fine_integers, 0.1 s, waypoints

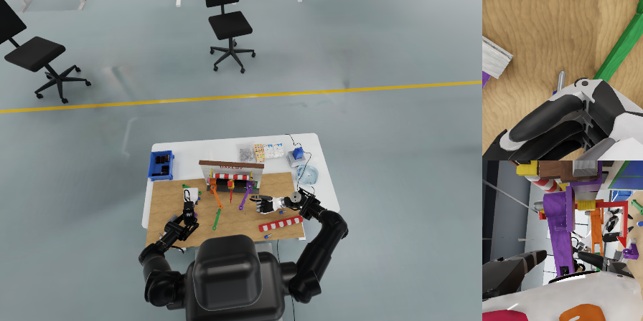R 395 -86 208, 29 94 19, 9 17 -98, 34, tips -25 117 190, -27 171 196, -32 130 140, -50 131 137, -69 135 136. L 463 231 46, 13 -13 -98, 99 2 13, 21, tips 25 125 189, 26 168 194, 33 132 138, 50 134 137, 68 137 134. Camera 8 -25 1314, 49 -1 -87, -2 -100 0
39523,-8605,20789,-13702,1840,-2764,3422,-2513,11674,18959,-2665,17053,19634,-3246,12977,13999,-5002,13080,13738,-6928,13545,13598,46259,23076,4551,20746,21039,-30,2147,2470,12532,18913,2580,16836,19406,3284,13215,13849,4983,13400,13689,6828,13673,13448

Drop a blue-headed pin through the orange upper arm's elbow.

39522,-8577,20819,-13678,1867,-2844,3906,-2509,11738,18945,-2647,16908,19591,-3246,12977,13999,-5002,13080,13738,-6928,13545,13598,46155,22922,2540,20952,20905,-21,2777,2454,12705,18858,2578,16817,19399,3284,13215,13849,4983,13401,13688,6828,13673,13448
